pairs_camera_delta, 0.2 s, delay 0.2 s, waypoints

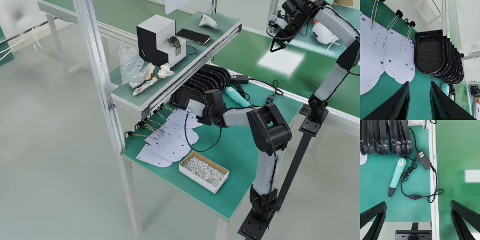R 450 -350 1442, -39 46 79, 57 -56 61, 98. L 87 -44 1365, -34 -15 93, 29 -95 -5, 32. Camera 1059, 0 -72 -70

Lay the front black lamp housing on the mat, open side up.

L: position x=-5 y=-42 z=+47 rotation rx=+12.0 ry=-1.8 rz=-3.3 grip=-12
